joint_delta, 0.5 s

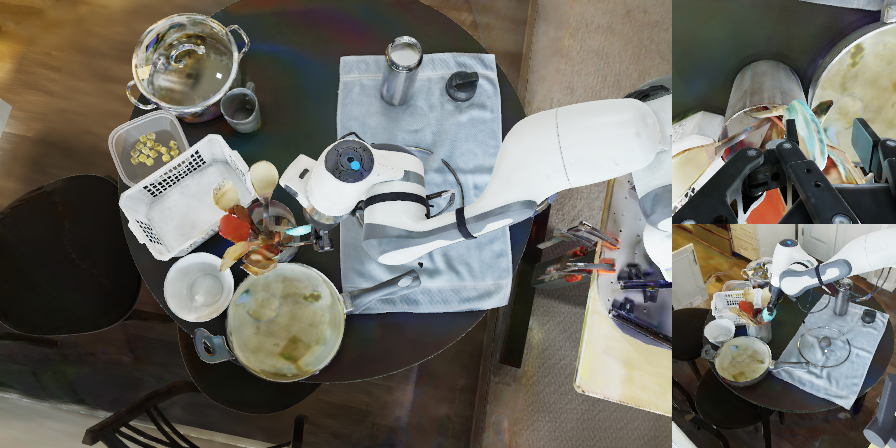R joints 4 47 12 -76 -4 133 -11, 766 198 263, 15 14 -98, -44 90 6, 44. Camera 667 400 1383, 5 -19 -98, -97 -26 0

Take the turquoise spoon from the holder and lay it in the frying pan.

R515538488529489527511501
